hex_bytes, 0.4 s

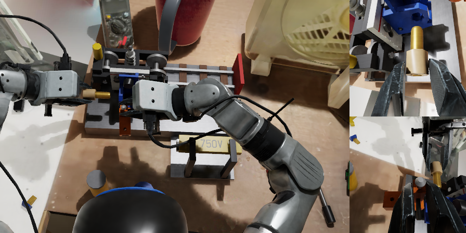R -44 566 310, -88 48 9, -7 -31 95, 12. L -127 618 369, 75 61 27, 2 38 -92, 22. Camera 716, 8 88 47, 100 -9 0

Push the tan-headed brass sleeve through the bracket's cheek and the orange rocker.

79F7FA82B800800800FFF800805806800800800FFF
